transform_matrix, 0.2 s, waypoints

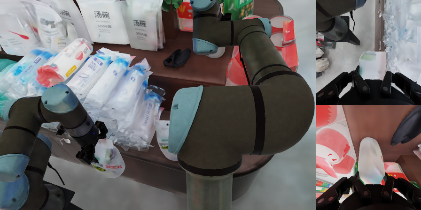R 828 -94 430, 70 0 -71, -1 100 0, 76. L 214 188 288, 0 1 -100, 100 0 0, 71. Camera -16 -232 980, 54 32 -78, 33 -93 -16
right matrix: -0.710 -0.005 0.704 0.828 -0.004 1.000 0.003 -0.094 -0.704 -0.001 -0.710 0.430; gripper: 0.076
left matrix: -0.001 1.000 0.001 0.214 1.000 0.001 0.005 0.188 0.005 0.001 -1.000 0.288; gripper: 0.071

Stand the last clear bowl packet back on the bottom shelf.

right matrix: -0.714 -0.006 0.700 0.821 -0.006 1.000 0.003 -0.094 -0.700 -0.002 -0.714 0.444; gripper: 0.035
left gripper: 0.035
